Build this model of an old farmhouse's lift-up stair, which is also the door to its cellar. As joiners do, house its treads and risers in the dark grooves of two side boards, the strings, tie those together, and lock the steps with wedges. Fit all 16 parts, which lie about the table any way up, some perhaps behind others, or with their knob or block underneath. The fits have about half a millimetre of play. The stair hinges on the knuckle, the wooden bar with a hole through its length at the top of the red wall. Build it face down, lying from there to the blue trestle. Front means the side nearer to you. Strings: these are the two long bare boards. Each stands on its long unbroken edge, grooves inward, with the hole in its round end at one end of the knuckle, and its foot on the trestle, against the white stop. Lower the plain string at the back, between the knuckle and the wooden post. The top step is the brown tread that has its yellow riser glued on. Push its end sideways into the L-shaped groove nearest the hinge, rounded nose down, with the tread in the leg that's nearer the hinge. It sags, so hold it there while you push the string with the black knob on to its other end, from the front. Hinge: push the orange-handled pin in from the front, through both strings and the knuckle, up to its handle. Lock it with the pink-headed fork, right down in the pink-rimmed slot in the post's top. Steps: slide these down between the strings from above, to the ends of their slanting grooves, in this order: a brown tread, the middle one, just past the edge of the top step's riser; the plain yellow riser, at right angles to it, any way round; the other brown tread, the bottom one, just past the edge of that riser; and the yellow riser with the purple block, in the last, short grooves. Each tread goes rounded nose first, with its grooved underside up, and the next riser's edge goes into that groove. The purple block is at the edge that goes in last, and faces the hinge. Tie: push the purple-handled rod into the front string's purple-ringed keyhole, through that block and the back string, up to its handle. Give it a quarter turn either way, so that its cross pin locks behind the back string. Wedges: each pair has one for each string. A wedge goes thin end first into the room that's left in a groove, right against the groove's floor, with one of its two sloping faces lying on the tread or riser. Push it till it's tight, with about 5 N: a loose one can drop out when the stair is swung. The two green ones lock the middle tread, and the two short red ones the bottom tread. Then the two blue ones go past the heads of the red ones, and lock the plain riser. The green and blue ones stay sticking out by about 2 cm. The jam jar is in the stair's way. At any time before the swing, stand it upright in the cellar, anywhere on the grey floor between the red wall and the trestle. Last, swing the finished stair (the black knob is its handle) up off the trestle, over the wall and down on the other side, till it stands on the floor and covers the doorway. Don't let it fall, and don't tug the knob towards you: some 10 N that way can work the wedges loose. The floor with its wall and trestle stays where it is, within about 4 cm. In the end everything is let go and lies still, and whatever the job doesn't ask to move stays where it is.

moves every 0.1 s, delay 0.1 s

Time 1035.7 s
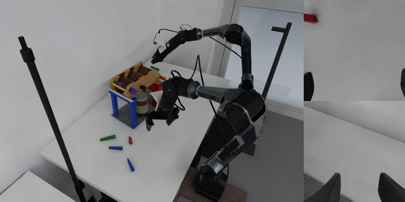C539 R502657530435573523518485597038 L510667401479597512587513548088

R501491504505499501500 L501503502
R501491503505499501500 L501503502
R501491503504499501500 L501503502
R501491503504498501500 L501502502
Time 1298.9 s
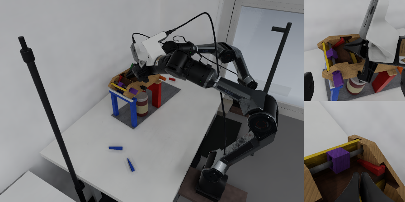C539 R474636452418557498471461588000 L496607421457547577579479557088

L487497499500492504500
L490499499498490502500
L491500498497489502500
L487498498499490503500
L487494498500490505500
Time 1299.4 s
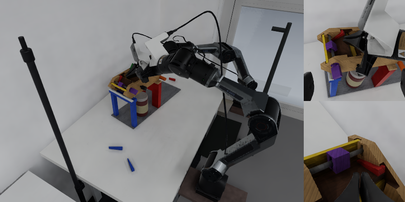C539 R474636452418557498471461588000 L499609420456552573576479562088

L488492498500489506500
L487491498500489506500
L485488497501489507500
L485486498502489509500
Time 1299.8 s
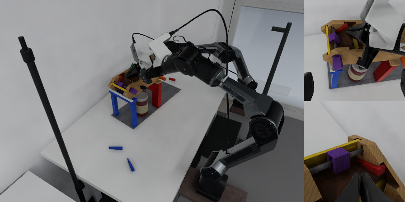C539 R474636452418557498471461588000 L501610419453556569572479566088

L484485500503491509500
L482484501503493510500
L481485503503495510500
L481485504503496510500
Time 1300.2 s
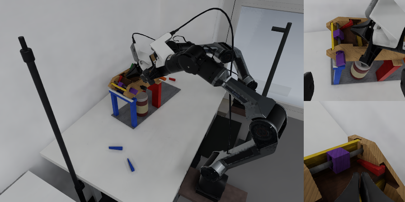C539 R474636452418557498471461588000 L502610418450557565568479570088

L481485504504497510500
L481485504504497510500
L480485503503497510500
L480485503503496510500
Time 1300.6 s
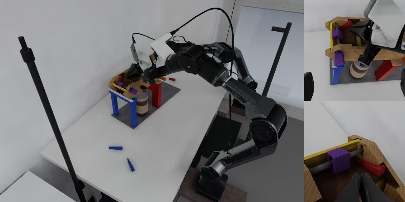C539 R474636452418557498471461588000 L503610419450557566568478570088

L480485503503496511500
L480485503503496510500
L479485502503496511500
L479485503503496511500
L479485503503496511500
L480486503503496510500
L479486503503496510500
L479486503503496510500
L479486503503496510500
L479486503503496510500
L479486502503496510500
L481487503503496509500
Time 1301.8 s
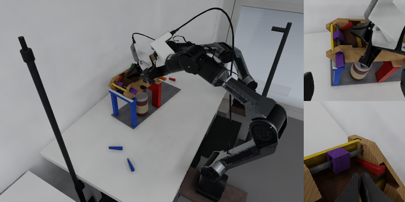C539 R474636452418557498471461588000 L502609419449556566568479570088

L485489503502497508500
L487490503502498507500
L488491504503498506500
L488490505503498506500
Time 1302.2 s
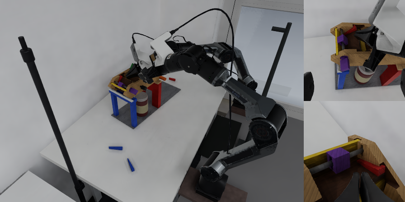C539 R474636452418557498471461588000 L501609418447554565568482571088

L489490504503498505500
L489491504503498505500
L489491504503498505500
L489492505503498505500
L489492504503498505500
L489492504503498505500
L489492504503498505500
L489492504503498505500
L489492504503498505500
